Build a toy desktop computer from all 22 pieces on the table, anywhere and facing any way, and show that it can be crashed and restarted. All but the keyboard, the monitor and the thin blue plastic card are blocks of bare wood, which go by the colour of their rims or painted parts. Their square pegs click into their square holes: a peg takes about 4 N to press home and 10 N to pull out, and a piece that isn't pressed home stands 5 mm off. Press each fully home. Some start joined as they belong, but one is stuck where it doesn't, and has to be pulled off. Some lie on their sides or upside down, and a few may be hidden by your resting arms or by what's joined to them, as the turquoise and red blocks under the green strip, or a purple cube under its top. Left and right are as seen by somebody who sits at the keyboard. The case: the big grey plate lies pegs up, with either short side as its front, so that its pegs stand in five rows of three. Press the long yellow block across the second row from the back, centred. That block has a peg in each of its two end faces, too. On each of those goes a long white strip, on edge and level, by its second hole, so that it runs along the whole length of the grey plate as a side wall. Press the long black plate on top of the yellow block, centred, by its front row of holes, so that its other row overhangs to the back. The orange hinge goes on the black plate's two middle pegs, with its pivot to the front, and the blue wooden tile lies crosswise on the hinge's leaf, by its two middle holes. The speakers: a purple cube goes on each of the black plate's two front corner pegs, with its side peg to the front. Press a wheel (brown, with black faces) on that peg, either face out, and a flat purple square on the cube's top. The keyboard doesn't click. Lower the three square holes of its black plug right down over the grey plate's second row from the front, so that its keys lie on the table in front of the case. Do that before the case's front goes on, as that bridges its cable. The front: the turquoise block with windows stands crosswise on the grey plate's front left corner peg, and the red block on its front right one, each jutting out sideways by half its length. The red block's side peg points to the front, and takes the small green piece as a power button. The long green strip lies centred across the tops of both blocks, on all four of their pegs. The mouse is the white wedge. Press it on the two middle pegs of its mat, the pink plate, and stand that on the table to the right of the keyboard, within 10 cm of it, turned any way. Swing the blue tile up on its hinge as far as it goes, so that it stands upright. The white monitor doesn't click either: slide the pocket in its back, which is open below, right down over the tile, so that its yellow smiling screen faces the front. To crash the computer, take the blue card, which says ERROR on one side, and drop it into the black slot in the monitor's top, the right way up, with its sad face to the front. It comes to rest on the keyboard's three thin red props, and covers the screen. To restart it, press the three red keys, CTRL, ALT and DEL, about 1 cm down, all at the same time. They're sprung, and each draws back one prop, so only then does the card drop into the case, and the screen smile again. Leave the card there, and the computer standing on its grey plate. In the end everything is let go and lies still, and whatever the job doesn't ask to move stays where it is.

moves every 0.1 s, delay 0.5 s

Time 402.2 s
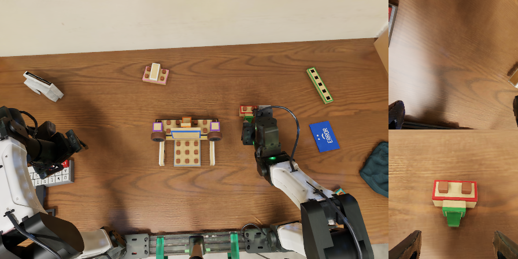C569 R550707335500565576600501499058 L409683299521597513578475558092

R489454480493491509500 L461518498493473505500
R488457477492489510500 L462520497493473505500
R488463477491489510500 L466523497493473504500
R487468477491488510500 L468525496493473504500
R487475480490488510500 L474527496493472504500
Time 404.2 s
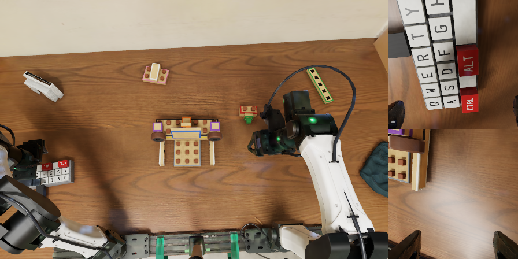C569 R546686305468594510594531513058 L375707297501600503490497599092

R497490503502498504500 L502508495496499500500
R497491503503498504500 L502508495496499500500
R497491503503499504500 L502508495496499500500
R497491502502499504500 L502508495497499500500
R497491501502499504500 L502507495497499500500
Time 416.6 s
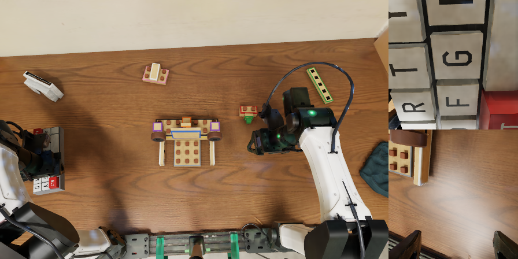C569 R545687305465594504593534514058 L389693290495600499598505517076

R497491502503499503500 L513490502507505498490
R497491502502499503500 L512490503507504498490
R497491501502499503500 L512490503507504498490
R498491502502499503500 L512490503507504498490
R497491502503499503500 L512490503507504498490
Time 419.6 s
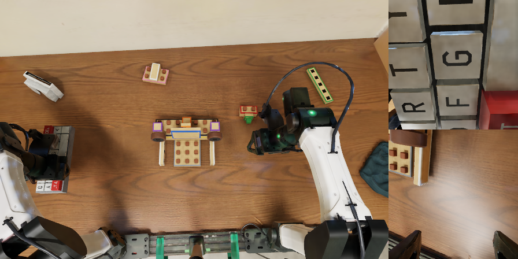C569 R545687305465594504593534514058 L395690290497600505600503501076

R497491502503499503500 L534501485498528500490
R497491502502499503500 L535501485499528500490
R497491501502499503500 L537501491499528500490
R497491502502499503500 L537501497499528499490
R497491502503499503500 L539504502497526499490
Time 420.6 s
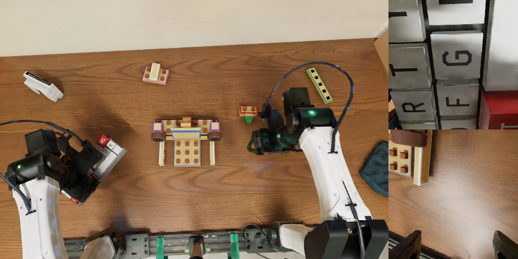C569 R545687305465594504593534514058 L421688283498600510578508438076

R497491502503499503500 L538507495496511500490
R497491502502499503500 L539507493496510500490
R497491501502499503500 L537507492497508501490
R497491502502499503500 L536507490498508501490
R498491502503499503500 L536508486498508501490
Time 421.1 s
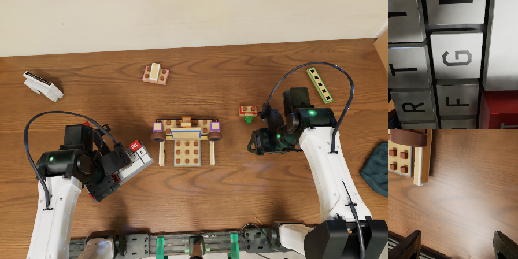C569 R545687305465594504593534514058 L437690285502600508556505418076

R497491502503499503500 L533507485498508502490
R497491502502499503500 L531508483498508502490
R497491501502499503500 L531510481499509502490
R498491502502499503500 L528511480499510503490
R497491502503499503500 L529516489499510503490
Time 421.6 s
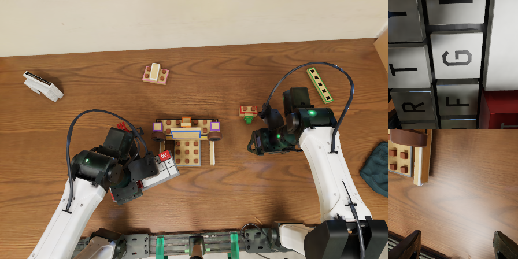C569 R545687305465594504593534514058 L454691281504600506537504407076

R497491502503499503500 L531520499499510504490
R497491502502499503500 L531524504499510505490
R497491501502499503500 L523531508498508506490
R498491502502499503500 L516535514499506505490
R497491502503499503500 L510538515499506506490
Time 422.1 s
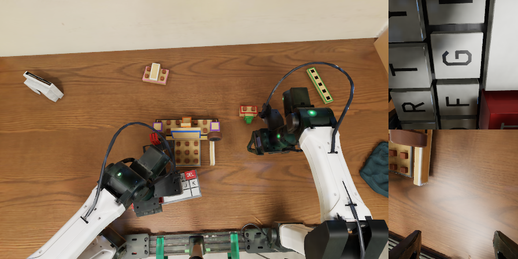C569 R545687305465594504593534514058 L470693273506600505517504402076

R497491502503499503500 L504533510498506506490
R497491502502499503500 L499529507499504506490
R497491501502499503500 L495526504499502505490
R497491502502499503500 L493525503499501505490
R497491502503499503500 L492523502498501505490
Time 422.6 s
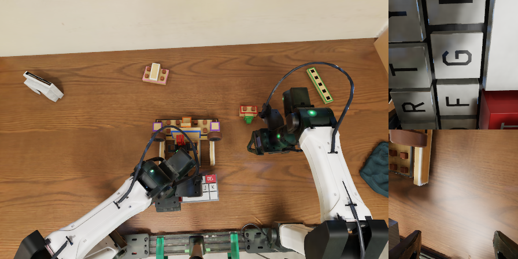C569 R545687305465594504593534514058 L482703277507600505505505400076

R497491502503499503500 L493520502499501505490
R497491502502499503500 L493518502499500505490
R497491501502499503500 L493516502499500505490
R497491502502499503500 L493516502499500505490
R497491502503499503500 L493516502499500504490
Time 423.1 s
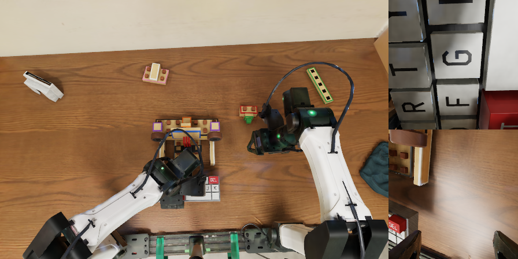C569 R545687305465594504593534514058 L484713279506600504500504400076

R497491502503499503500 L493515502498500504490
R498491502502499503500 L493512502498499505490
R497491501502499503500 L493510502498499504490
R497491502502499503500 L494508503499499504490
R497491502503499503500 L494508503499499504490
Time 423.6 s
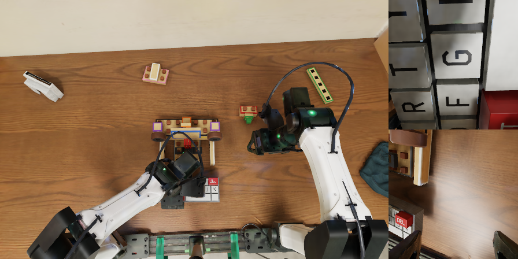C569 R545687305465594504593534514058 L484717279506600504499505400076

R498491502503499503500 L494508503499499504490
R497491502502499503500 L494508503499499504490
R497491501502499503500 L494507503499499504490
R497491502502499503500 L494507502499499504490
R497491502503499503500 L495505503
R497491502503499503500 L496504503
R498491502502499503500 L496504502
R497491501502499503500 L496504502
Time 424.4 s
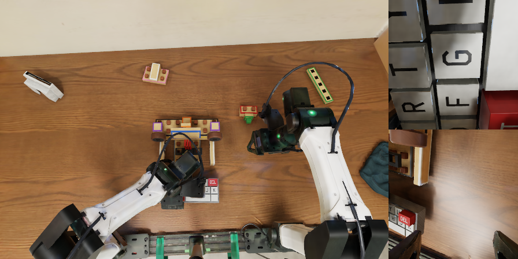C569 R545687305465594504593534514058 L484719279505600504498504400076

R497491502503499503500 L496504503
R497491502503499503500 L496504502
R497491501502499503500 L496504502
R497491501502499503500 L496504502
R498491502502499503500 L496504502
R497491502502499503500 L496504502
R497491502503499503500 L496503502
R497491502503499503500 L498502502
R497491502502499503500
R497491501502499503500
R497491502502499503500
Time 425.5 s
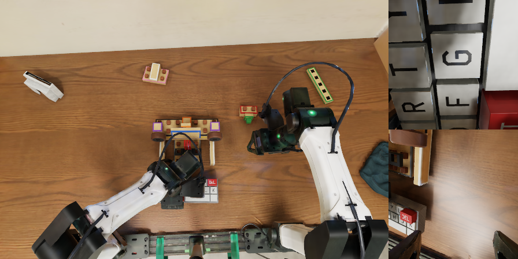C569 R545687305465594504593534514058 L483720279503600503498503400076

R497491502503499503500
R498491502503499503500
R497491502502499503500
R497491501502499503500
R497491502502499503500 L501499503501499499490
R498491502503499503500 L503499505502499499490
R498491502503499503500 L502501504
R497491502502499503500 L500504501500499501490
R497491502502499503500 L499506499498499502490
R497491502503499503500 L497507497497499503490
R497491502503499503500 L498506497498499502490
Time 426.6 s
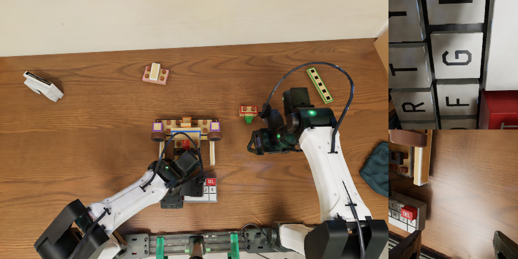C569 R545687305465594504593534514058 L482721279502600503499503400076

R497491501502499503500 L498505498498499502490
R497491501502499503500 L498506497498500502490
R497491502502499503500 L498507497497500503490
R497491502503499503500 L496507496497499503490
R497491502503499503500 L496507496497499503490
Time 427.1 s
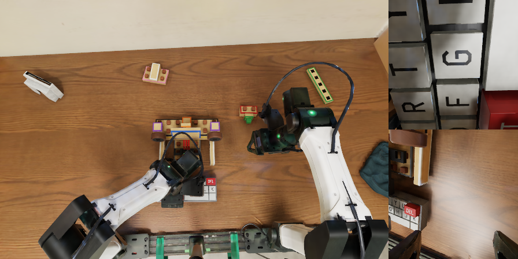C569 R545687305465594504593534514058 L482723280500600502499502400076

R497491502502499503500 L495508495496499504490
R497491501502499503500 L500500500500500500490
R497491502502499503500 L500500500
R497491502502499503500
R497491502503499503500
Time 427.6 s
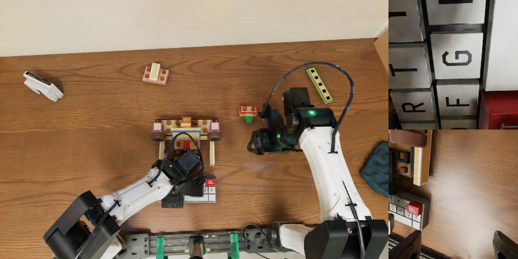C569 R545687305465594504593534514058 L482725279498600500499500400076

R497491502503499503500
R497491502502499503500
R497491501502499503500 L499500499499500500517
R497491502502499503500 L499500499499500500517
R498491502503499503500 L499500499499500500515
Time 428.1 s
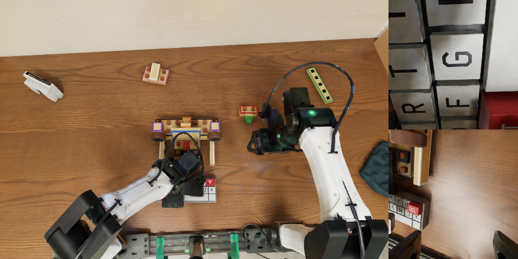C569 R545687305465594504593534514058 L482725279498600500499500400076

R497491502503499503500
R497491502502499503500
R497491501502499503500
R501493499500505501500 L502486500501500499500
R504496496497511499500 L504471502502500498500
R505497495496512499500 L508467506503500497500
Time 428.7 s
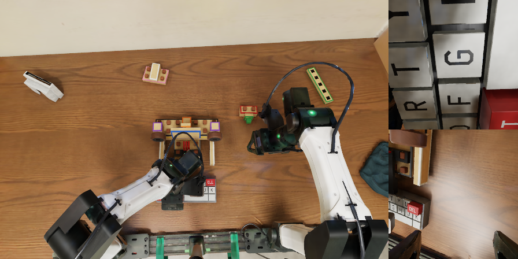C569 R545687305465594504593534514058 L482725280498600500499500400092

R516495489496516498500 L516460506506495492500
R526493484496519497500 L515459498504491492500
R524492485497516497500 L512466495503490493500
R527492485498514497500 L512466497504488491500
R532494482498513497500 L508465495503487491500
R538495479498514496500 L507460494503485490500
R538496478499512496500 L504457498504484489500
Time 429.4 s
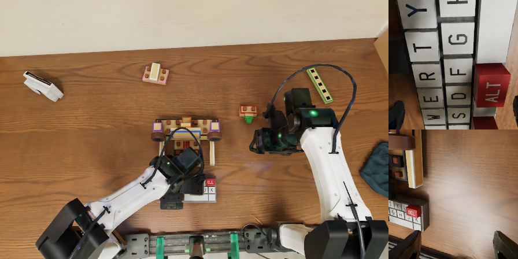C569 R549687304469595504595531500058 L482716279499600501501501400092

R538497478499509496500 L498458501504483489500
R538499477499508497500 L493458503503483489500
R524498483500503498500 L496470504502487491500
R523499483500502498500 L492472506503488492500
R527500482500504498500 L486472506502487492500
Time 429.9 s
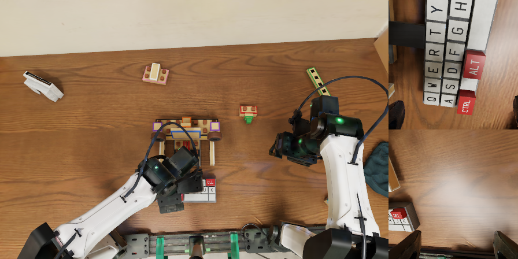C569 R563686299475597505594525476058 L482703278507600505516503401092

R534502478499506497500 L480466509503485491500
R522501483500503498500 L489473507504489492500
R522504484499502499500 L488477508504490492500
R526507483499504499500 L482479508502489492500
R534509480498506498500 L475475510503487491500
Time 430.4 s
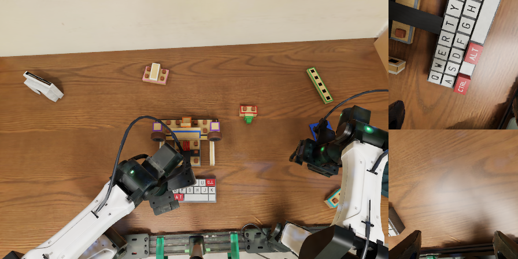C569 R577687293480598505590521463058 L478692278514599509534504406092

R523507486499503499500 L486479507504492492500
R523508486498503499500 L487483507504494492500
R526511485499505498500 L483486508503492492500
R533515482498508498500 L477485509504489492500
R521510486498505499500 L487487505504494494500
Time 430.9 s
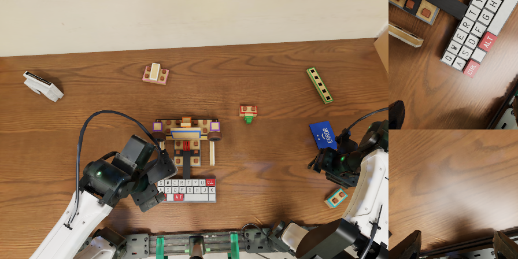C569 R590689287484599505586517452058 L468683281520597514552502414092

R520513486498506499500 L488489505504494493500
R524517486498508497500 L486492506503492492500
R527520484497511498500 L483493507504490492500
R520522484496513498500 L486497506503489491500
R515521487496514497500 L489502504502489491500
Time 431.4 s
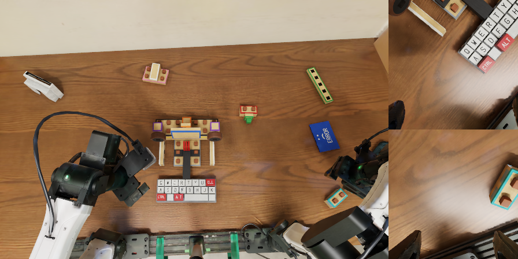C569 R603694281488599504580512442058 L458679285525594522566500425092

R510519489496514498500 L492506502500490491500
R506512492497511499500 L497505500500494493500
R502511493498508500500 L501503500500494493500
R500511496499506500500 L502503499501494494500
R499511496499505501500 L502503499500493494500
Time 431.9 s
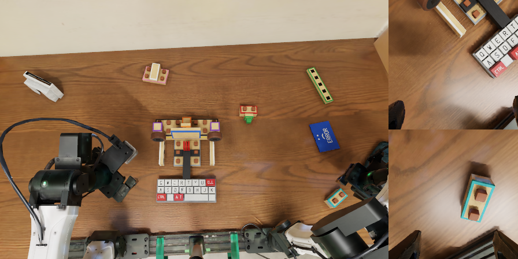C569 R614702277495600502573506431058 L450677288528591531577497437092

R498511496499505501500 L501503499499493494500
R498510497499504501500 L501503499499493495500
R498509497500504501500 L501504499499494495500
R498509498500503500500 L502504499500494495500
R498507498 L502503499500494495500
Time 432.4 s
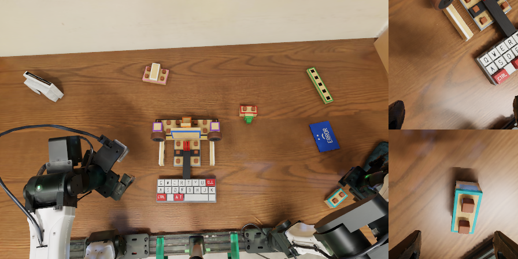C569 R616708276498600499565501424058 L448678289531588535583493444092

R498504498 L502502498499496496500
R498502499 L502502499499497497500
R498501499 L502502499
R498501499 L502502499
R498501499 L502502499
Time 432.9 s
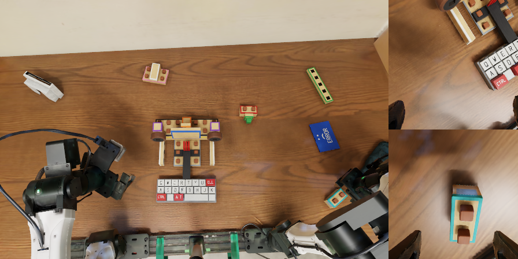C569 R617712275499600499562500421058 L447679289532587538586489450092

L502502499
L502502499
L502502499
L502502499
hold
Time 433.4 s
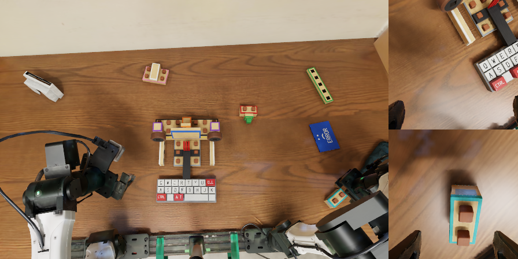C569 R617712275499600498561499421058 L447679289533586538587488452092

hold
hold
hold
R500508500
R500518499
R500523498499501501500
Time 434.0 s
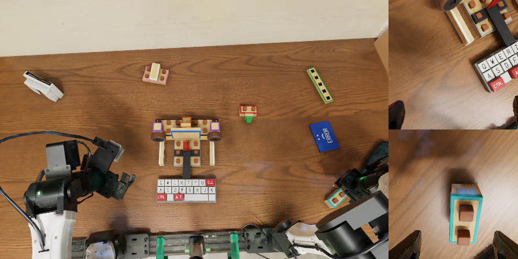C569 R616712275498600498561499421058 L447679289533586538587487453092

R498521496
R499516497
R500509498
R501508498
R501508498
R500509498
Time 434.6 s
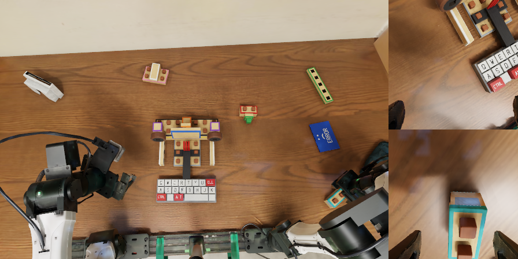C569 R616718275499600498561499421058 L447679288534586538587487453092

R500509498
R500509498
R500509498
R500506499
R500503499
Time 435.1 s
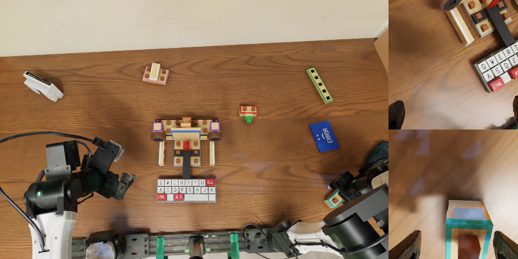C569 R616722274498600498560500420058 L447679288534586538587487453092

hold
hold
hold
hold
R501501498500501500500
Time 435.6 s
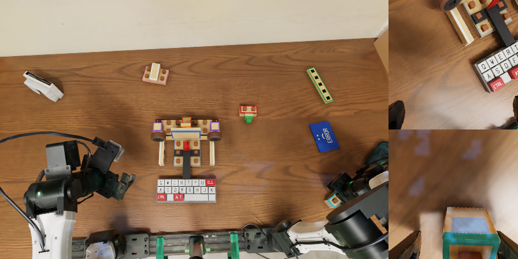C569 R616726274498600498560500420058 L447679288534586538587487453092

hold
hold
hold
hold
hold
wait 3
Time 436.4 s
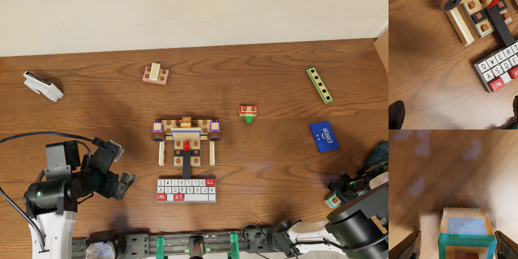C569 R616726274498600498560500420058 L447679288534586538587487453092

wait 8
R500500501500500500460
R500500501500500500460
R500500501501500500462
R500500501500500500469
R500500500500500500469
R500500500500500500469
hold
hold
hold
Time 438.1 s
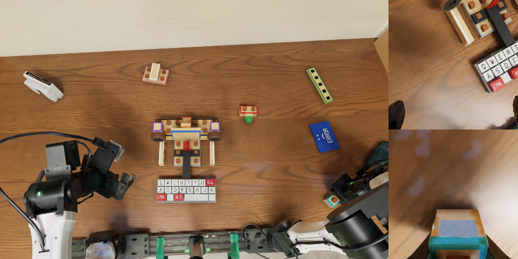C569 R616726274498600498560499420031 L447679288534586538587487453092

hold
R501486503501499500490
R501472506502498500490
R503467508502490498490
R509466512505482494490
R503469511505475494490
R495471510504472496490
R487471512504470496490
R483471514505469495490
R475472515505469495490
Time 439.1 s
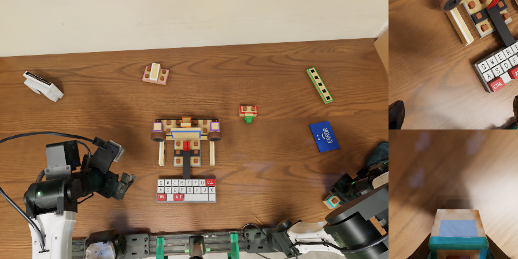C569 R615722273494600496562500421031 L447679288534586538587487453092

R466476513504470497490
R473484508503478499490
R472486508503481499490
R466487509502480499490
R463486509502481499490
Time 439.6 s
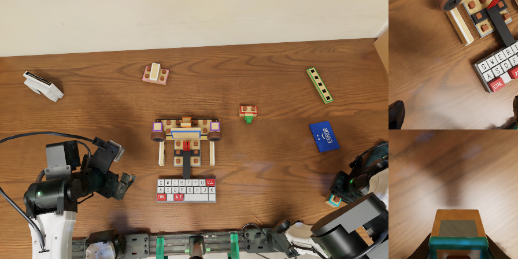C569 R610713275498600497584500445031 L447679288534586538587487453092

R465486515503482499490
R465487519503483500490
R464488521503484500490
R463487520503486500490
R461486519504488500490
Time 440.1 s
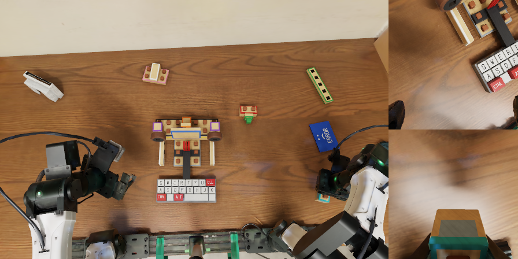C569 R597708277499600499596500472031 L447679288534586538587487453092

R461485519504489500490
R460484517505491500490
R459484515505491500490
R459483514505492500490
R458483510505492501490
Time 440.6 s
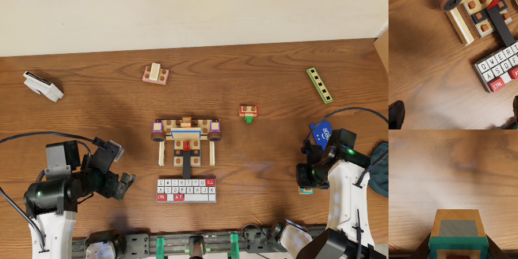C569 R582705283499600498600501498031 L447679288534586538587487453092

R457484506505492501490
R458484504505492502490
R457484502505492502490
R456484501505491502490
R456485500505490502490
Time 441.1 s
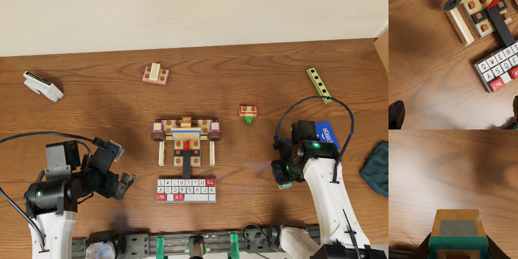C569 R565703287500600498598501517031 L447679288534586538587487453092

R456485504505491502490
R456486508504490502490
R455488511503490502490
R466490510503493501490
R465489511503492502490
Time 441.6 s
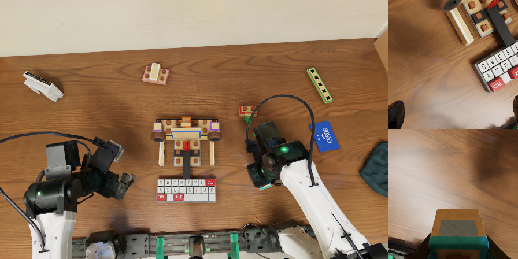C569 R547701286499600500594501535031 L447679288534586538587487453092

R460489512503490502490
R454489513504487502490
R464491511504490502490
R464492510503489502490
R460493511502487501490
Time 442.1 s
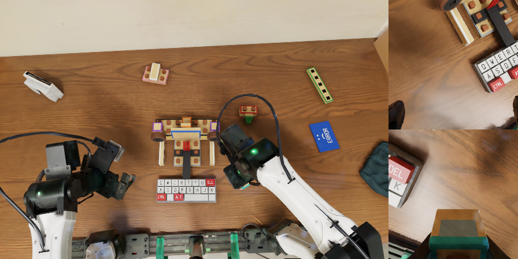C569 R531699286499600500587501549031 L447679288534586538587487453092

R453495512502484501490
R467495508502488501490
R467495508503486501490
R462496510503483501490
R459497511502482500490
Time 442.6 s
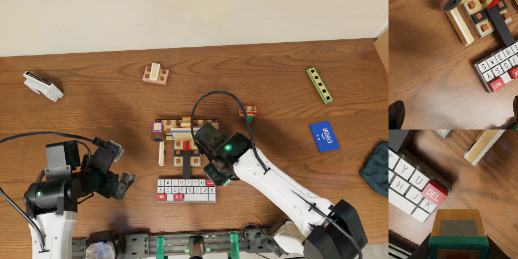C569 R517699289498600500579501561031 L447679288534586538587487453092

R460499512502479500490
R458497513503477501490
R467495510503480501490
R469497510503478501490
R469498512503475500490
